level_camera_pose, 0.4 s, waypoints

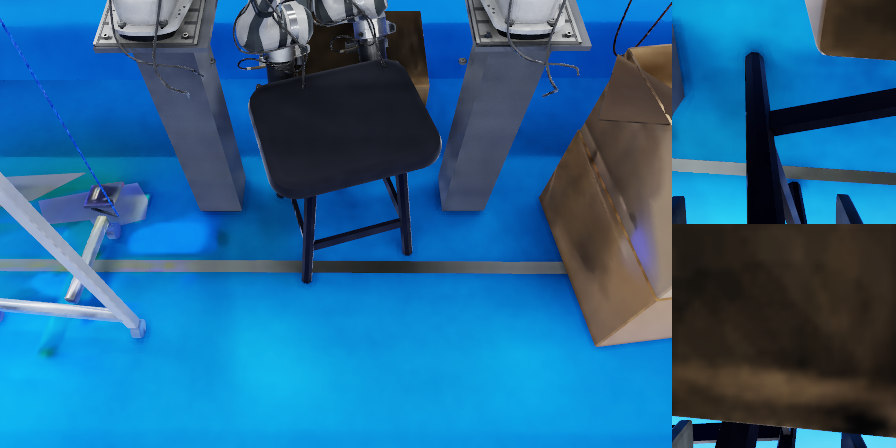R 109 1130 1079, 12 82 -56, 98 -2 19, 89. L -154 1139 1016, 2 90 -43, 100 2 7, 89. Camera 1449, -1 86 51, 100 1 0
R527783520512582444598498519089 L462785504502590457600502507089

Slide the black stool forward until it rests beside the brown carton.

R528782520513582444598498519089 L462785504501591458600502507089
